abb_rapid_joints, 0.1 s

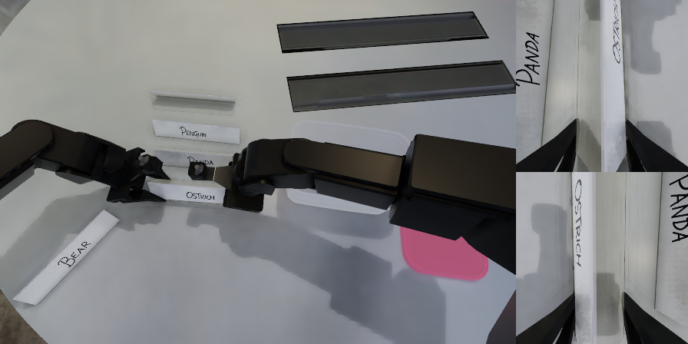R joints -84 17 102 -85 -81 15 56, 445 38 22, 3 32 -95, 99 -10 0, 43. L joints 80 -45 -98 71 54 -64 -17, 461 194 15, -7 -58 -81, -99 10 0, 43. Camera 271 2 562, 39 -2 -92, -1 -100 2
T_ROB_R: MoveAbsJ [-83.6,16.7,102.1,-84.5,-81.3,14.8,56.4], vmax, fine, tool0;
T_ROB_R: g_MoveTo 43.4;
T_ROB_L: MoveAbsJ [80.3,-44.7,-97.7,71.3,53.9,-63.8,-17.0], vmax, fine, tool0;
T_ROB_L: g_MoveTo 43.3;

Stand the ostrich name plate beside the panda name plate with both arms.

T_ROB_R: g_MoveTo 0.6;
T_ROB_L: MoveAbsJ [80.3,-44.9,-97.4,71.7,53.7,-63.5,-16.6], vmax, fine, tool0;
T_ROB_L: g_MoveTo 1.6;
